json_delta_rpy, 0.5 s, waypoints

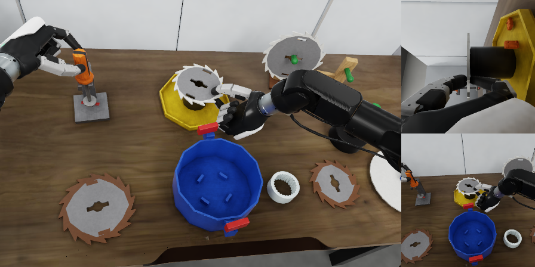R 574 -20 85, 65 76 -1, -1 -1 -100, 3, tips -5 132 176, -4 153 173, -14 122 115, -33 124 111, -52 127 109. L 594 270 187, 10 -82 -56, 99 4 12, 26, tips 9 120 180, 8 165 176, 17 124 114, 36 124 110, 55 128 108. Camera 84 181 724, 50 -20 -84, -16 -98 14

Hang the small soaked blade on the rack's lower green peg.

{"right": {"position": {"x": -22.7, "y": -60.6, "z": 46.0}, "rotation": {"roll": -14.9, "pitch": -4.3, "yaw": 14.1}, "grip": 0.00, "index": {"index_x": 0.0, "index_y": -0.1, "index_z": 0.0}, "middle": {"middle_x": 0.0, "middle_y": 0.0, "middle_z": -0.2}}, "left": {"position": {"x": -1.2, "y": -0.8, "z": 35.2}, "rotation": {"roll": 0.1, "pitch": 0.3, "yaw": -0.1}, "grip": 0.32, "thumb": {"thumb_x": 0.0, "thumb_y": 0.9, "thumb_z": -0.4}, "index": {"index_x": -0.1, "index_y": -1.1, "index_z": -0.4}, "little": {"little_x": 0.0, "little_y": 0.0, "little_z": -0.1}}}
